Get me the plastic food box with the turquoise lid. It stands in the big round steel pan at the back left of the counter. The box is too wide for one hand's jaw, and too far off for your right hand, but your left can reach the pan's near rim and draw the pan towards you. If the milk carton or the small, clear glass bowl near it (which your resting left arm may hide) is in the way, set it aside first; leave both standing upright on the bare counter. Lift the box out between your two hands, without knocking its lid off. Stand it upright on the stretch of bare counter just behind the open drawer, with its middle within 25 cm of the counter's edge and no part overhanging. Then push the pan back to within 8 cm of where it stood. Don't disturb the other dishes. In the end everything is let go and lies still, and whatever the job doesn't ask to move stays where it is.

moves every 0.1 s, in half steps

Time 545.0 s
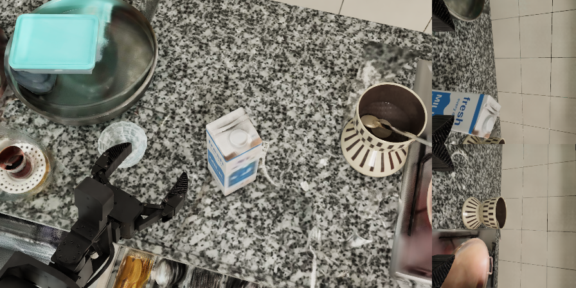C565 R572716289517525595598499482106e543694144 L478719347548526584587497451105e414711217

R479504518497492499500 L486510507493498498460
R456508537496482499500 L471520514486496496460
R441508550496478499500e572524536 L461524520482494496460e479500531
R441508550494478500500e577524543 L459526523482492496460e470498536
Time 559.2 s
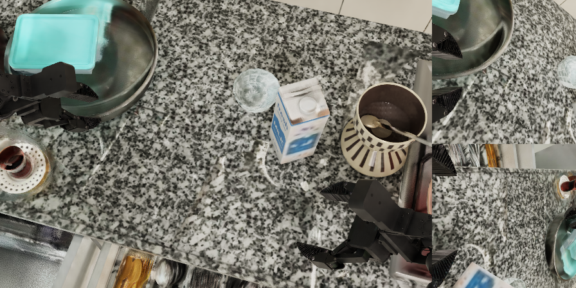C565 R541733321437570534546498589097e603677218 L439745381551581528517523404039e384666284

R496498495497494499500 L478504497501508504500
R495500493497492499500 L477502495502510506500
R497500497499494498500 L474502499502508506500
R496500495499494498500 L480500498502508506500
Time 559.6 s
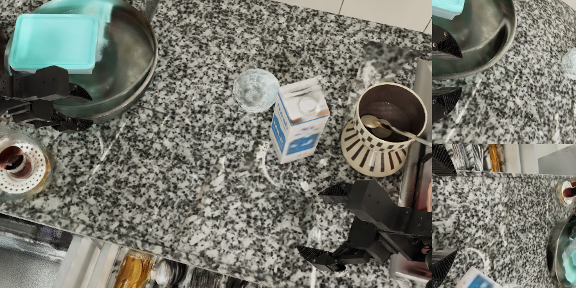C565 R540733319437571530542499591097e603677219 L436745380551582526510524403039e384666283

R496498495497494499500 L480502498502508506500
R496498495497494499500 L482500498501508504500
R497498497500494500500 L480500498501508504500
R497500497 L485500499501504504500
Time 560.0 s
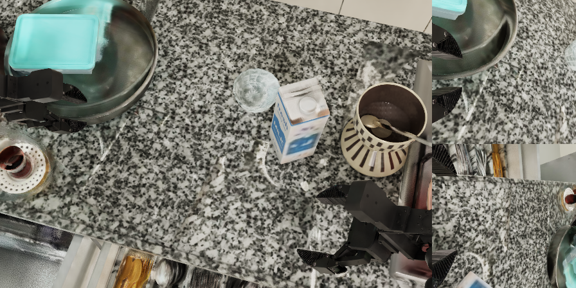C565 R540733318436572527538500592097e603676220 L433745379550583524504525403039e384666284

L492502501
L496502501
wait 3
L498518505
L498532507
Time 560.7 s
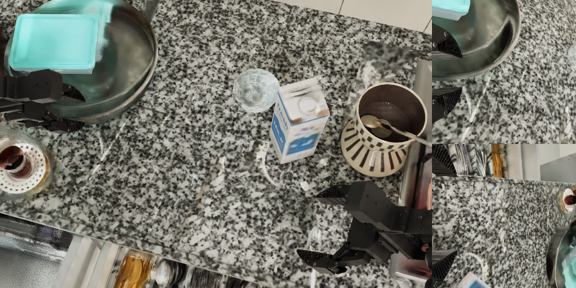C565 R540733318436572527538500593097e603676220 L432747380549584524503526403039e385666284

L499526504
L498522505
L498522505
L499522504
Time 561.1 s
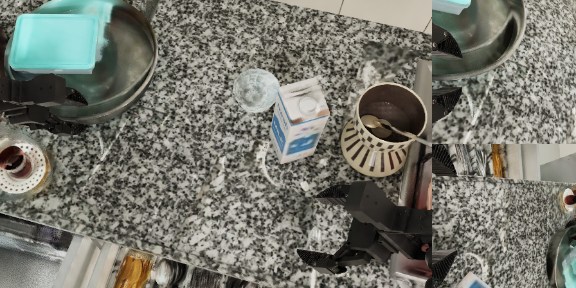C565 R540733318436572527538500593097e603676220 L432752381549584524503526403039e388669286

L499518504
L499516504
L499514504
L499514504
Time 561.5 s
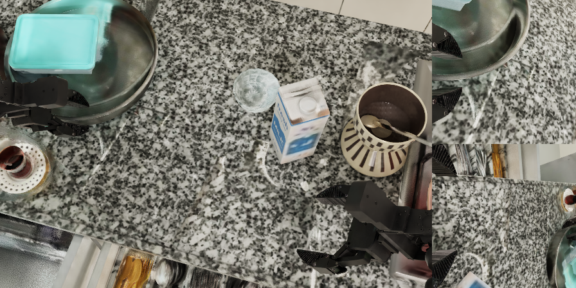C565 R540733318436572527538500593097e603676220 L432755382549584524503525403039e391671287

L499512504
L499508503
hold
hold
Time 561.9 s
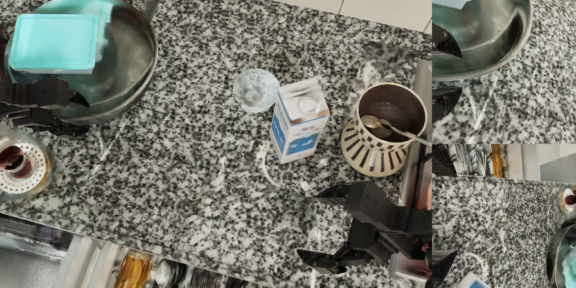C565 R540733318436572527538500593097e603676220 L432757382549584524504525403039e392672287

hold
hold
L500500500500500500461
L500500500500500500461
L500500500500500500470
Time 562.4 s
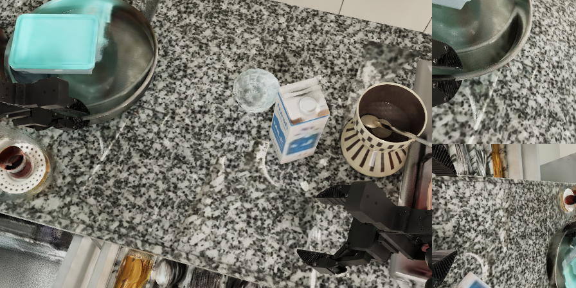C565 R540733318436572526538500593097e603676220 L432757382549584524503526403010e392672287

L500500500500500500490
L500498500500500500494
L500498500500500500494
L500500500500500500494
L500492500
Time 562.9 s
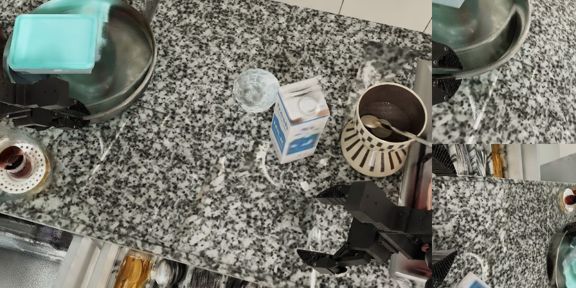C565 R540733318436572526538500593097e603676220 L432757382549584524503525403007e392672287

L500484500
L525484491502492499494
L553486483501484497494
L575488473501482497494
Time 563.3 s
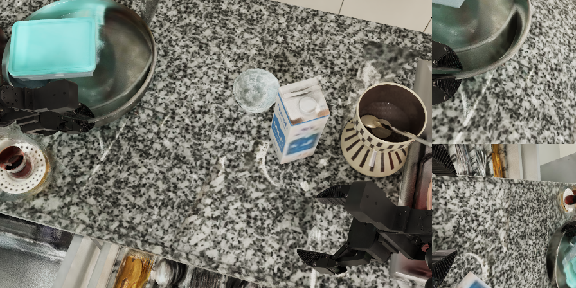C565 R540733318436572526538500593097e603676220 L436756379546584527512525404007e387670284

L582488473503482497494
L559488481503490497494
L557486482501488497494
L562486484502480499494
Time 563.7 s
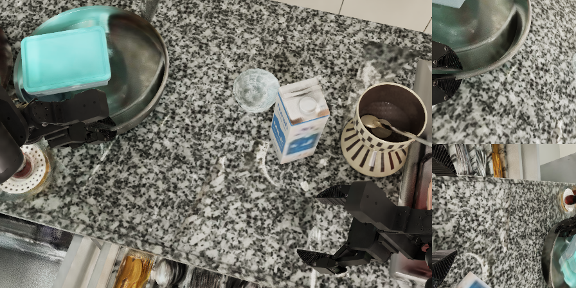C565 R540733318436572526538500593097e603676220 L447756374542585533524525406007e386670283

L554488485504486499494
L562486484503488497494
L567488485504480499494
L559488486503488497494
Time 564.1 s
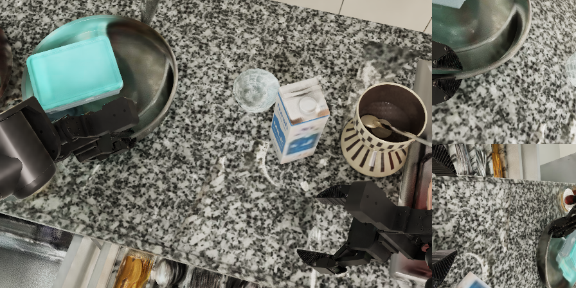C565 R540733318436572526538500593097e603676220 L458756370537585538535525410007e388673283

L562486484503488497494
L563486486504478499494e539542503
L557488486501486497494e534538501
L561486487502486495494
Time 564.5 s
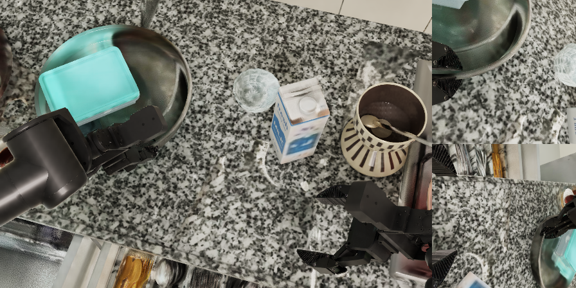C565 R540733318436572526538500593097e603676220 L467756366534585541544525414007e393679283

L562486489504476499494
L553488488501486497494
L557486488502486495494
L554488491504476499494
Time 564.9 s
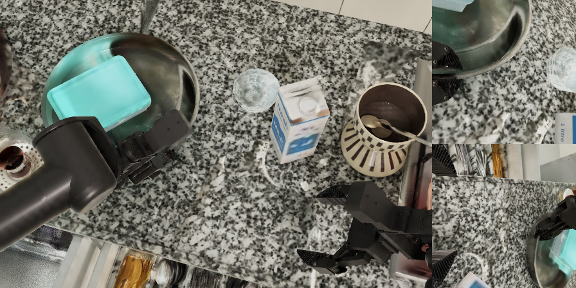C565 R540733318436572526538500593097e603676220 L475756364527584547556526421007e402687283

L550490486501486497494
L545488490501488496494
L535488496504482499494
L543492491501484497494
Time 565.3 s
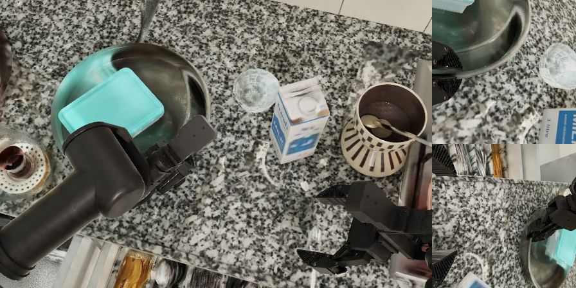C565 R540733318436572526538500593097e603676220 L485756359521584550565526429007e415695281

L528492496501490497494e530510500
L519492500501490497494e520504502
L518492502504490499494
L523490500504492499494
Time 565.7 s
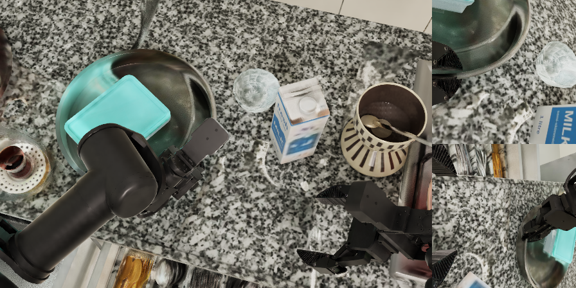C565 R540733318436572526538500593097e603676220 L489756358518584551570526433007e421697280

L519492500502492499494
L516492503502492499494
L514492504501492497494e511496507
L513492502502492499494e505494509
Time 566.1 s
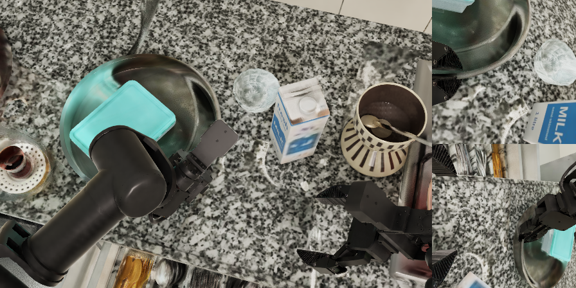C565 R540733318436572526538500593097e603676220 L493756356515584551573525437007e425699279

L510492505
L509492507
L507490508
L505490507
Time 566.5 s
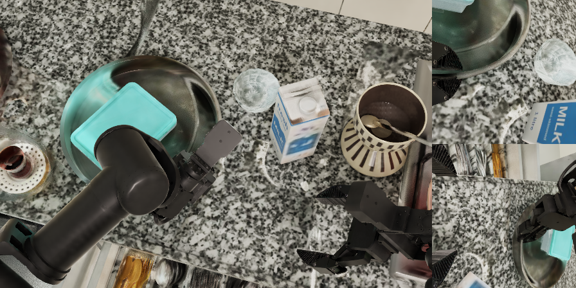C565 R540733318436572526538500593097e603676220 L493756356514584552574526438007e426699280

L503490508
L503490508
L503490508
L503490508
L503492508
L502494506
L501496502
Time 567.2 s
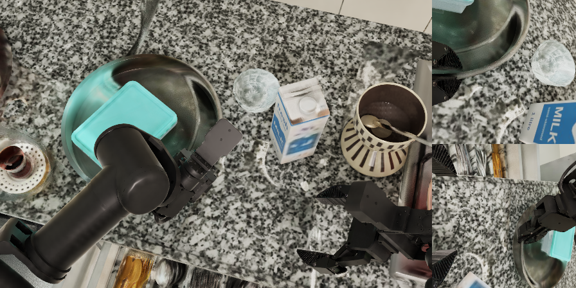C565 R540733318436572526538500593097e603676220 L494755357515584552574526438007e427699280

hold
hold
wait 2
L514502491500490500493
L530502483500482500493
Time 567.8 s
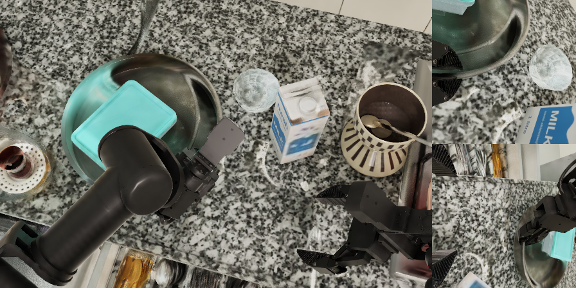C565 R540733318436572526538500593097e603676220 L495754357511583555577527442008e430700279

L547506471497476497493
L544508469497476497493e563516475
L528510477495486498493e525502493
L523510481496486499493
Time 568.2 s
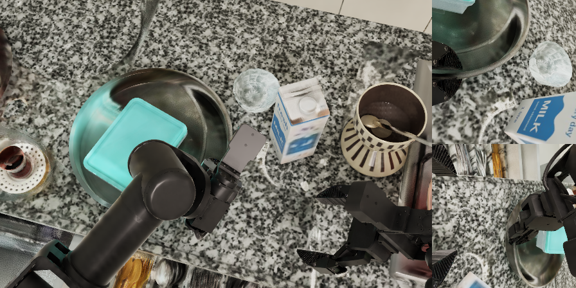C565 R540733318436572526538500593097e603676220 L502754353504583555585526454008e441703275

L526504484498484501493
L533506478497486499493e527500493
L517508483497492499493e500496506
L511510490498494501493
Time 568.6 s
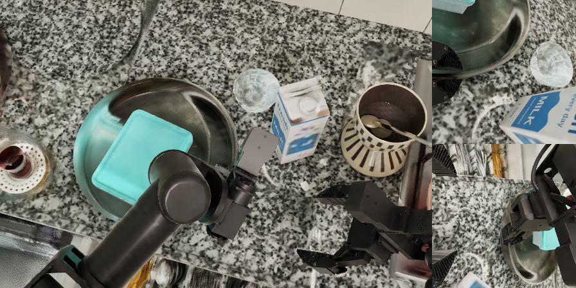C565 R540733318436572526538500593097e603676220 L506754351499583555589526462007e445703273

L512508492500492500493
L517508488499492498493
L516512486497494499493e499494509
L516514486496492501493e496492514
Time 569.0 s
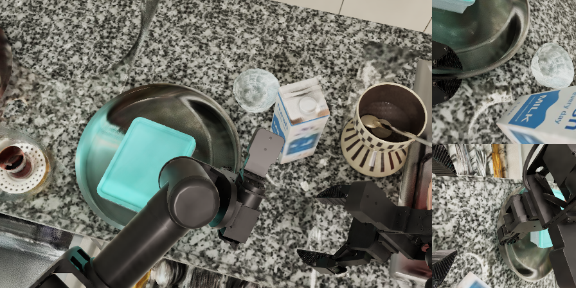C565 R540733318436572526538500593097e603676220 L509755349496583555591526468007e447703273

L513512489498494501494
L510506492
L506504494
L504506492
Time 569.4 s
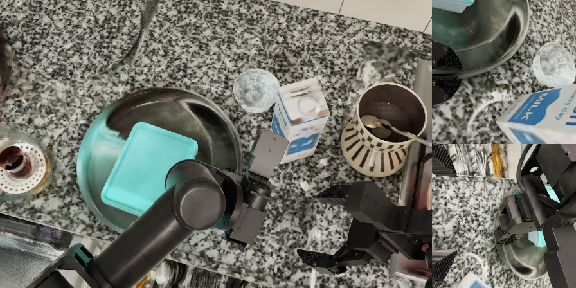C565 R540733318436572526538500593097e603676220 L510755349495583555592526470007e447702274

L502506493
L502506493
L502504495
L502504495
L502504495
L501504497
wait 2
R500500500499500498460 L500500500500500500534
R500500500499500498460 L500500500500500500534
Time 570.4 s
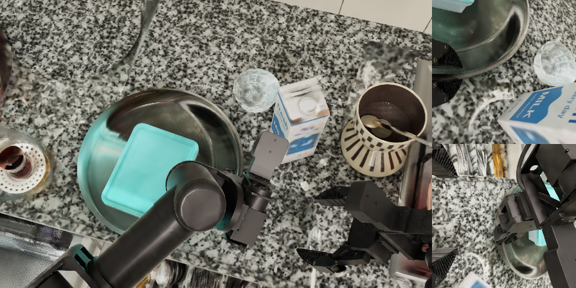C565 R540734318436572526538500592084e603676220 L510756349495583555592526469019e447702274

R498498501500500500460 L499502498498500501528
R498498501500500500465 L499502498498500501511
R498498501500500500479
R498498501500500500488
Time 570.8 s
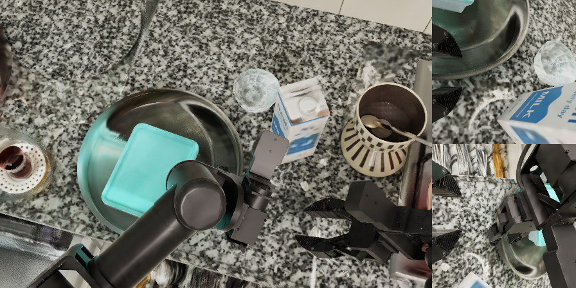C565 R540733318436572526538500592043e603676220 L510756348495584555592525469038e447702274

R498498501500500500495
R498500501
R498500501
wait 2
L506478498499510498500
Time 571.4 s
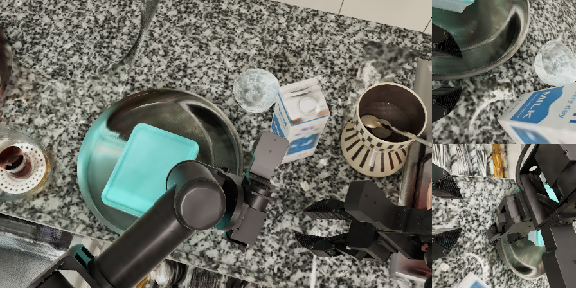C565 R540733318436572526538500593040e603676220 L510756348495584554592526469039e448702274

L513458495499522496500
L505436502498530494500
L494432502498536494500e444470552
L481430507500538494500e427460558
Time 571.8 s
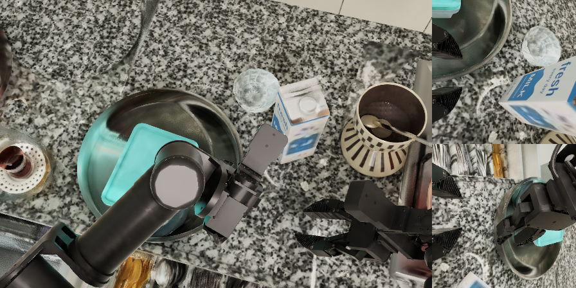C565 R540733318436572526538500593040e603676220 L511744346511586550583520447039e440698281

L473436507501538496500
L468446507498538494500
L462452507497538492500e414444545
L445464513498538494500e391434540
